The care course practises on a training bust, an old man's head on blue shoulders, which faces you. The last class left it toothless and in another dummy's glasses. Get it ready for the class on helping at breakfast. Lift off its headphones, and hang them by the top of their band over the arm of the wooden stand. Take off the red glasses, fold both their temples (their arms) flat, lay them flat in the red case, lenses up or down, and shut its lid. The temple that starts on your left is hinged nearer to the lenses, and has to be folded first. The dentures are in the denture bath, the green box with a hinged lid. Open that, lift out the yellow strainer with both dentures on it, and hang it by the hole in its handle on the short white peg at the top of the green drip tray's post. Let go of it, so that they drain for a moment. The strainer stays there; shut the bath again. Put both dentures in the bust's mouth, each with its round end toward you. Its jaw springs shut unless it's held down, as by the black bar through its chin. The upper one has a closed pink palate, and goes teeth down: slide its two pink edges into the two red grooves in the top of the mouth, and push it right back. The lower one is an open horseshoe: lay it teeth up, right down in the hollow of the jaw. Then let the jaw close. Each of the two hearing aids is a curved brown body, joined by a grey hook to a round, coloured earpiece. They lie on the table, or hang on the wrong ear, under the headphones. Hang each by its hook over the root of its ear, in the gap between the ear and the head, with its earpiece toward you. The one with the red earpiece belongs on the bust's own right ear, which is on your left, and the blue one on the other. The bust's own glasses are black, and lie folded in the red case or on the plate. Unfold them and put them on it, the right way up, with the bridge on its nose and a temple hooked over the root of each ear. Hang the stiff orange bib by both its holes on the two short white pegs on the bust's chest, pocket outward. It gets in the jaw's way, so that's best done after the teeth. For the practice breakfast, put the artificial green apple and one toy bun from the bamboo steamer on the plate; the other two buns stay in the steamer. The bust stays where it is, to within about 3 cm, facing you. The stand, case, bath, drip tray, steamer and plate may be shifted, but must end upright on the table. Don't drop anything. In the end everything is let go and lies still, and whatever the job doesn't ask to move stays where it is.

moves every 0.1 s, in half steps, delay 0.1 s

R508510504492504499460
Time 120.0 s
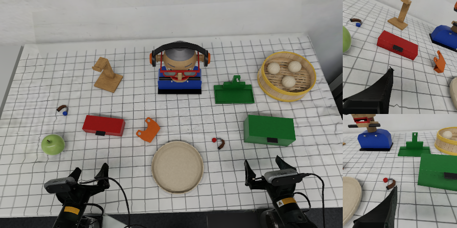C564 R567683296486539591599506513100 L430681292509539591595468504100

R516522508486506498460
R524528512479510496460
R529528515475514494460
R536536518472518494460
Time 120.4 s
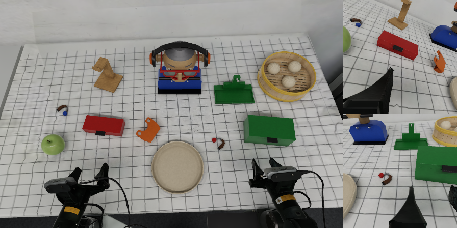C564 R569688297490548587599506508045 L430681292509539591595468504100

R541536521474520492465
R545534526474522492481
R545534526474520492500
R542528528475518494500
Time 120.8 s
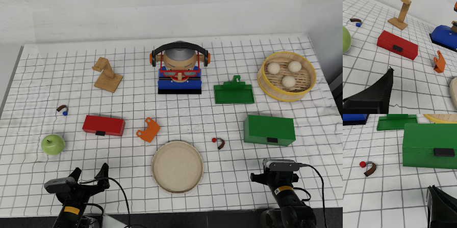C564 R575697298501565576600502496000 L430681292509539591595468504100

R538522529478514494500
R531516527484510495500
R522508529490506497500
R516500531
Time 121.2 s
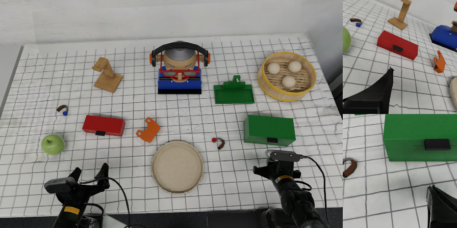C564 R581702301508576565599499489000 L430681292509539591595468504100

R512496531
R510494530502502499500
R509494528
R509494528
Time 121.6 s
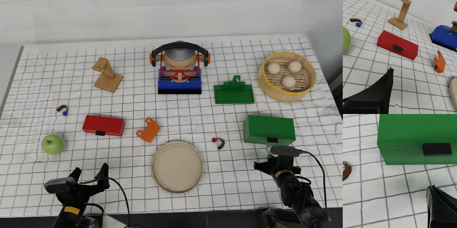C564 R582703304509577563599499487000 L430681292509539591595468504100

R509494528
R508494524
R506492518
R505492514
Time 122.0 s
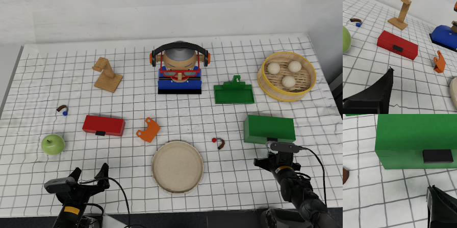C564 R583704306509577563599498487000 L430681292509539591595468504100

R506492511
R506494511
R503494510
R502494509
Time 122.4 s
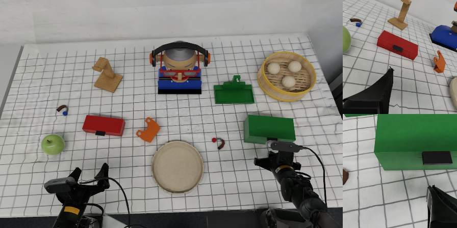C564 R583703307510577563599498487000 L430681292509539591595468504100

R502496506
hold
hold
hold
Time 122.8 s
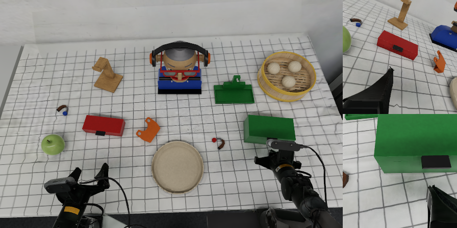C564 R583703308510576564599498487000 L430681292509539591595468504100

hold
R502500516
R506502534
R508500540
R507498535501498502500
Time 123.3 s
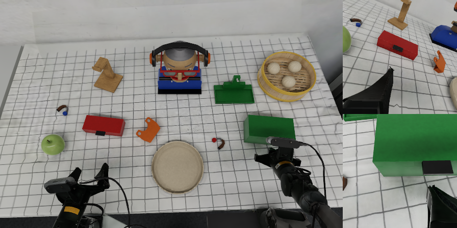C564 R584703311510577563599498487000 L430681292509539591595468504100

R504490525
R501480517
R501466512499502498500
R503452510499504496500
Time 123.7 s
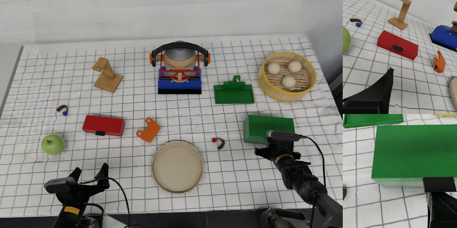C564 R584702315509577563599499487000 L430681292509539591595468504100

R503438518
R501432522
R502436526501500502500
R501442527
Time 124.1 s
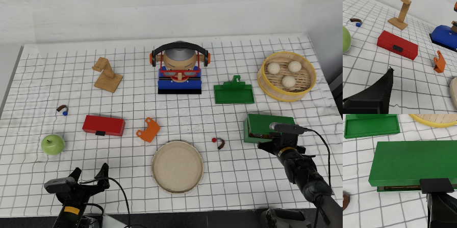C564 R586693319512577562599496485000 L430681292509539591595468504100

R499446531499496506500
R500448536499494506500
R500454540500494503500
R499460541
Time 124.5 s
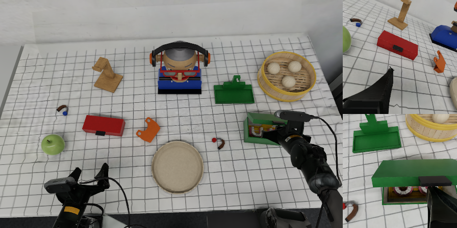C564 R586685324510577563599498486000 L430681292509539591595468504100

R501466544
R501472544
R504480548
R502482552
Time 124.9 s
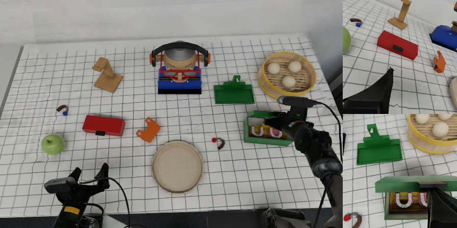C564 R587678334509577564599500487000 L430681292509539591595468504100

R498490534
R498496530
R499500528
R499500531
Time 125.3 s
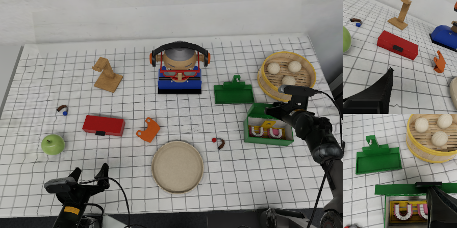C564 R589676341509577564599500486000 L430681292509539591595468504100

R496500518
R495502514
R494506512
R495506514
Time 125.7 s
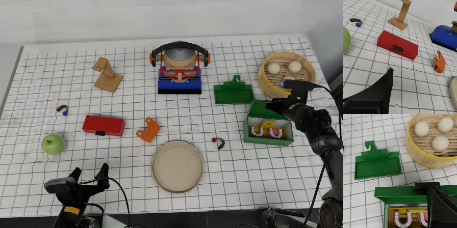C564 R589676345509577564599500486000 L430681292509539591595468504100

R495504514
R497502515
R495502516
R494502512
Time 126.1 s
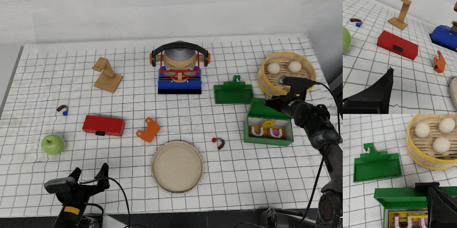C564 R590677348509577563599500486000 L430681292509539591595468504100

R494502505
R493500500
R493500500
R494500499
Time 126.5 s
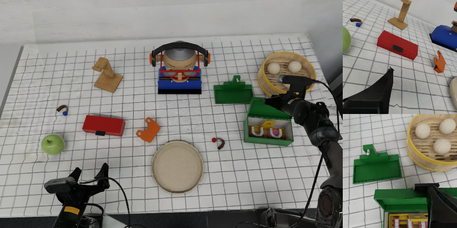C564 R590677349509577563599500486000 L430681292509539591595468504100

R494500499
R494500499
R496500498
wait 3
R496476478
R493452458
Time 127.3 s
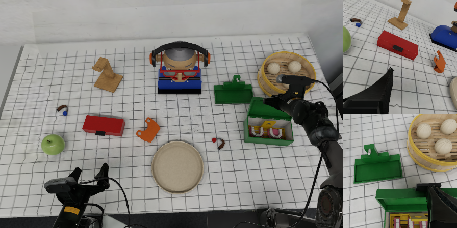C564 R589677349508578562599500487000 L430681292509539591595468504100

R493470438494500502540
R491502426488500501540
R492520440488500501540
R492542443484500502529
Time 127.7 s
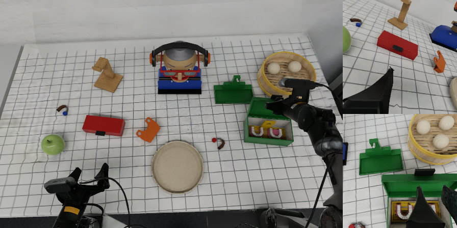C564 R588673341507580560599500488038 L430681292509539591595468504100

R493548448486498501515
R494550449486498501505
R495546454488498501500
R497528470493500500500
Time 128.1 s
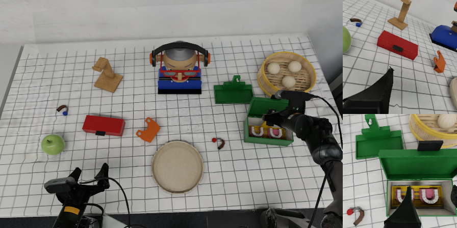C564 R586681333506585553599500488060 L430681292509539591595468504100

R499526483
R501524494498502501500
R500524497
R500524500
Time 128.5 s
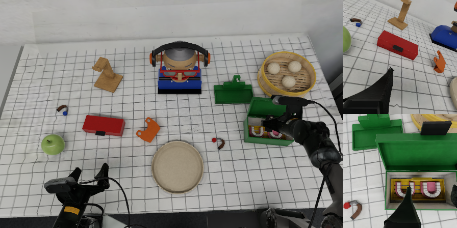C564 R586685330506586550599500489060 L430681292509539591595468504100

R500526500498500501500
R500526500
R500526500
R502526499497500500500
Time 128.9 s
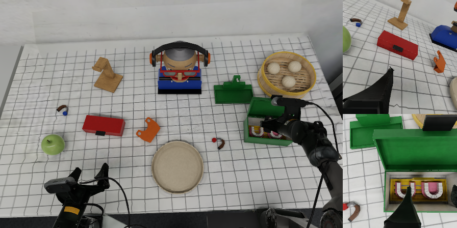C564 R586688330506587550599500489060 L430681292509539591595468504100

R500520497
R500514497
R500510497
R500510497
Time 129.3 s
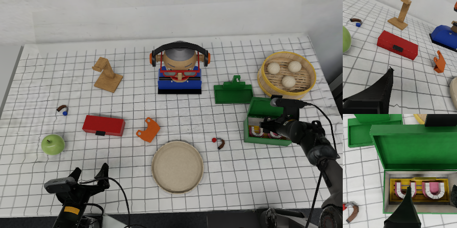C564 R586689330506587549599500489060 L430681292509539591595468504100

R500510497
R500508497
R500506497
R502504499
hold
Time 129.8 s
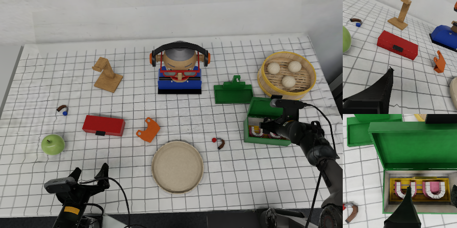C564 R586690330506587549599500489060 L430681292509539591595468504100

hold
hold
hold
R503518510
R503532518502502499500
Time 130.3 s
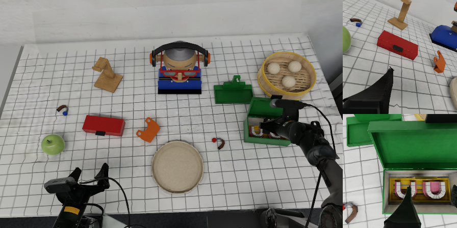C564 R586690330506587549599500489060 L430681292509539591595468504100

R504536522
R503532520
R503524518
R501520514
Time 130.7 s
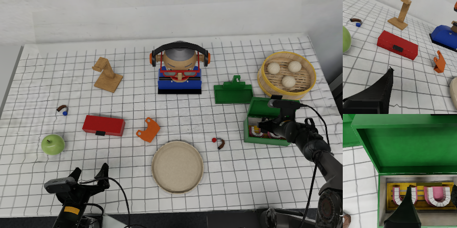C564 R587697333507587549599499488060 L430681292509539591595468504100

R501516512
R500514510
R500514510
R500514510
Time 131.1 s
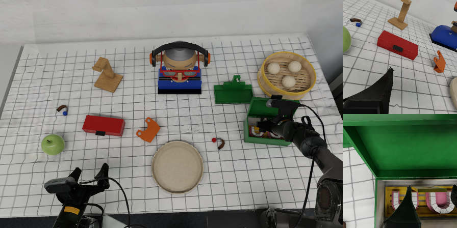C564 R587700335507587549599499488060 L430681292509539591595468504100

R500512510
R499506506
hold
hold
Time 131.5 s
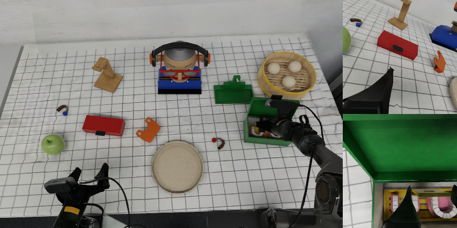C564 R588702336507587549599499487060 L430681292509539591595468504100

hold
R498500501501500502492
R498498501501500502492
R500500500501500502485
R500500500500500500485
